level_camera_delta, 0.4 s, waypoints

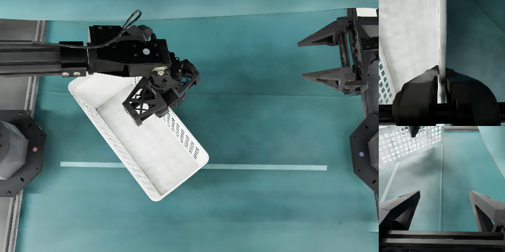R 238 629 328, -96 28 1, 1 1 100, 67. L -61 672 235, -4 100 -4, 78 5 62, 2. Camera 818, -1 96 28, 100 1 0

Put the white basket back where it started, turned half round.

R500500500500500500501 L431515487498434503498
